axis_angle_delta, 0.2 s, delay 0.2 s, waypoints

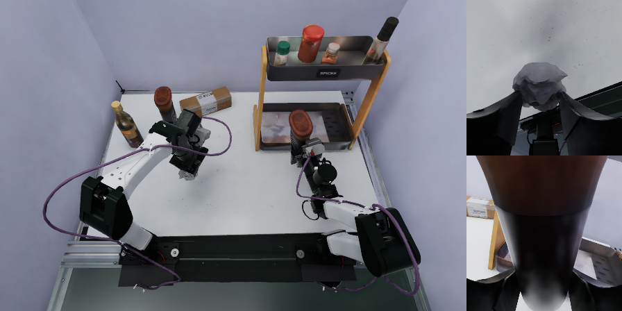R 354 -224 170, 97 23 8, 21 -95 23, 54. L 261 172 139, 23 -14 -96, -48 -88 2, 49. Camera -161 19 949, 51 0 -86, 0 -100 0

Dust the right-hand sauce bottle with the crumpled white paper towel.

right position: 0.4 -5.7 1.1; rotation: 0.61 -0.06 -0.79 8.6; gripper: 1.4
left position: 0.7 1.9 -6.8; rotation: 0.32 0.64 0.70 4.1; gripper: 0.6
